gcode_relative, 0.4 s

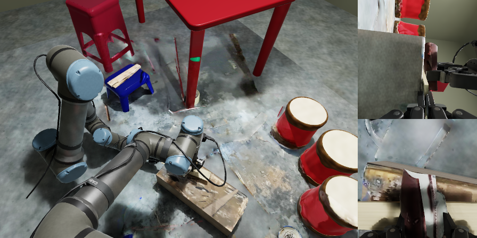R 490 -67 126, -2 -2 -100, 57 -82 0, 51. L 415 27 97, 57 -81 15, 1 19 98, 6. Camera 260 -400 1034, 29 51 -81, 87 -49 0

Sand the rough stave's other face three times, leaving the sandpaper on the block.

T1 G91 G1 X-8.2 Y11.7 Z-1.8 A0.0 B0.0 C0.0 S11.3
T2 G91 G1 X0.0 Y0.0 Z0.0 A0.0 B0.0 C0.0 S0.4
